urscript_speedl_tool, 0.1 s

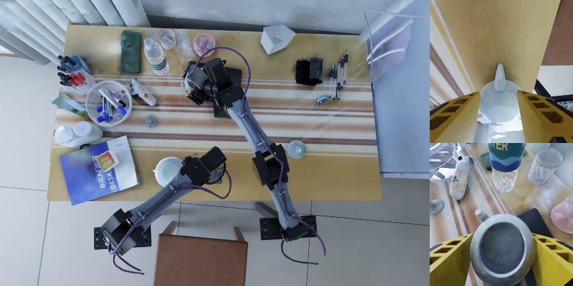R -67 1108 319, -63 72 30, 46 3 89, 73. L -72 1089 -6, -14 99 0, -7 -1 -100, 51. Camera 1173, 1 100 9, 100 -1 0

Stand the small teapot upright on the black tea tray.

speedl(in_tool([0.000, 0.000, 0.000, -0.01, 0.03, -0.01]), a=5) # right
rq_move(167) # right
speedl(in_tool([0.000, 0.000, 0.000, 0.00, 0.00, 0.00]), a=5) # left
rq_move(118) # left
